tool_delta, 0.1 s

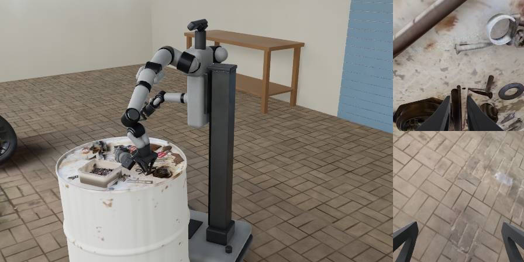R -363 881 2706, -58 68 45, 40 -24 89, 89. L -208 772 1624, 7 98 21, -75 -9 65, 17. Base. Camera 794, 0 34 94, 100 0 0

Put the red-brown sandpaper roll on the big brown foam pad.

R500500500500500500499 L499498506500499500501 B500500500
